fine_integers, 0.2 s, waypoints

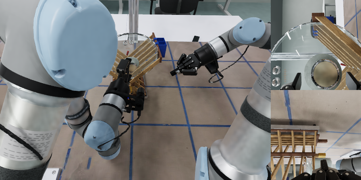R 471 -180 163, -16 82 -55, -98 -19 1, 0. L 424 10 226, 97 -24 1, 1 1 -100, 75. Camera -88 -10 630, 70 -1 -72, 0 -100 1
47110,-18005,16297,-17947,14912,9769,41,42417,1025,22599,-10772,13799,-13806,7517

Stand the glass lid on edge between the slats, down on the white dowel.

47104,-18003,16294,-17950,14904,9748,0,37523,2233,22506,-10771,13794,-13798,7531
